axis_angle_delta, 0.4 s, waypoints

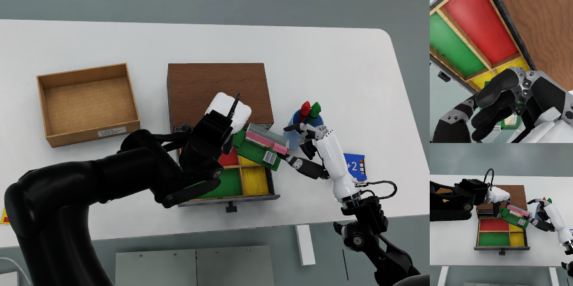R 402 -69 207, 21 98 6, 83 -21 52, 43, tips -45 117 186, -46 179 203, -49 123 148, -68 130 138, -87 137 128. L 440 14 140, -19 -39 -90, 90 -44 0, 41, tips 36 106 189, 38 182 200, 43 125 148, 65 130 140, 85 134 133. Camera 136 203 911, 34 -17 -92, -4 -99 17

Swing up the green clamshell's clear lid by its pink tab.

right position: 5.5 -2.7 2.3; rotation: -0.19 -0.95 -0.25 0.7; gripper: 4.9; thumb: 0.0 0.0 0.0; index: 0.0 0.0 0.0; little: 0.0 0.0 0.0
left position: 0.0 0.0 0.0; gripper: 0.0; index: 0.0 0.0 0.0
